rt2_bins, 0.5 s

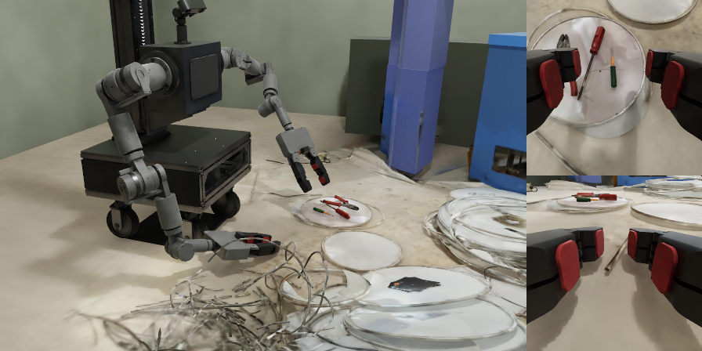R 384 -31 23, 56 78 -26, 81 -59 -2, 48. L 467 360 146, 55 -28 -79, -49 -87 -3, 106. Camera 941 -1677 952, -32 88 -34, 94 34 0

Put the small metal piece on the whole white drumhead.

0 127 131 127 127 128 129 139 128 128 128 128 128 128 0
